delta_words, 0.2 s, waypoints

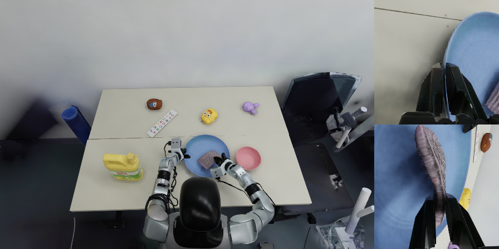R 157 1040 466, -48 61 63, -32 -79 52, 10. L -5 1067 532, 38 64 67, 91 -37 -16, 4. Camera 1098, 1 84 55, 100 -1 0

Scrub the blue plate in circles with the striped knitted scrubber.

R right 9 down 1 away 20 cw 1 close 10 L right 0 tipaway 0 close 4
